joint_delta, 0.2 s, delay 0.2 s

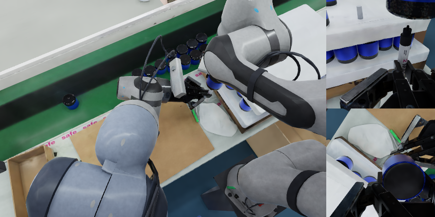R joints -8 -38 3 -151 1 113 45, 341 -331 297, 0 0 -100, 77 64 0, 60. L joints -64 32 21 -110 -101 113 -45, 345 -321 178, -35 -87 -35, -93 37 1, 13. Camera 74 23 970, 35 -19 -92, -48 -88 0

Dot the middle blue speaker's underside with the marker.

R498513499486499529499460 L500500500500500500500487
